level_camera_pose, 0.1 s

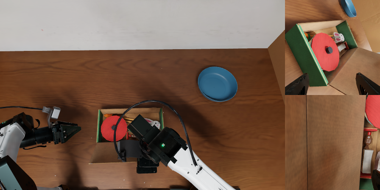R 1 703 81, -29 96 -3, -4 2 100, 89. L -259 741 186, 86 38 33, 50 -76 -41, 54. Camera 896, 1 91 41, 100 -1 0
R500676270471596497496502600089 L435685297586538533550424459054

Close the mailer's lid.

R501678271470595499496500600090 L429686297587521544539414466055
